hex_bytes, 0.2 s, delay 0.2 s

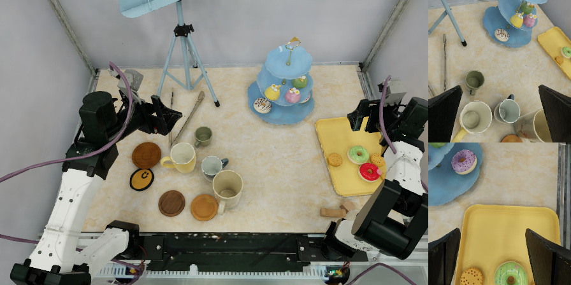R 436 769 531, -15 40 90, 99 5 14, 73. L -148 625 452, 63 25 74, 77 -37 -53, 89. Camera 950, -3 87 49, 100 4 0

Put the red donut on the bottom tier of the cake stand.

7508637536F37DC860240800800800800800800016
